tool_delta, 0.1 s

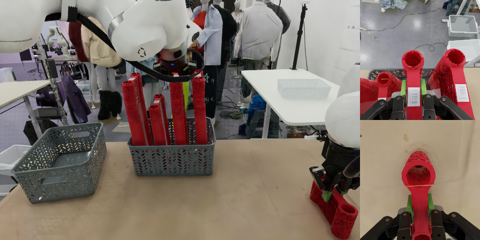R 376 442 430, 0 100 0, 100 0 -6, 18. L -21 189 727, 3 71 71, 100 1 -5, 20. Camera 507, -2 42 91, 100 5 0

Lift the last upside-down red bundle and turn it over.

R500500500500500500482 L500500500500500500486
